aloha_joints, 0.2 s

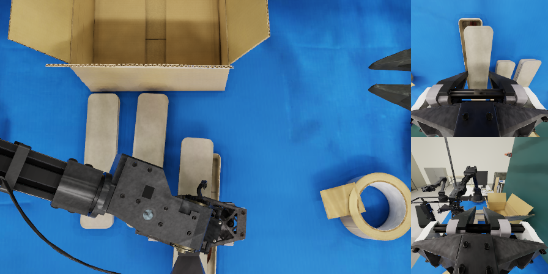R joints 0 -53 63 7 -10 -7, 10 -175 322, 3 100 0, 100 -3 0, 16. L joints -17 29 -5 0 67 75, -136 20 60, 1 1 -100, 4 100 1, 54. Camera -135 12 681, 21 -2 -98, 1 -100 2
[-0.298, 0.501, -0.094, 0.007, 1.170, 1.309, 0.90, -0.002, -0.929, 1.107, 0.123, -0.171, -0.129, 0.27]

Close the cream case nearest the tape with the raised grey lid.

[-0.323, 0.510, -0.093, 0.009, 1.114, 1.283, 0.70, -0.002, -0.929, 1.107, 0.123, -0.171, -0.129, 0.27]
